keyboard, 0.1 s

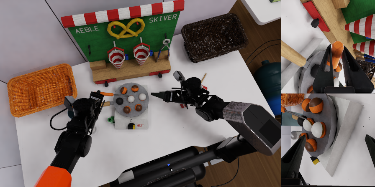R 78 763 211, -85 45 27, 51 81 29, 86. L -171 699 196, 4 59 81, 36 -76 54, 14. Camera 845, 0 96 27, 100 0 0

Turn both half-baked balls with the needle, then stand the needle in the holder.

L> r1 s1 x14
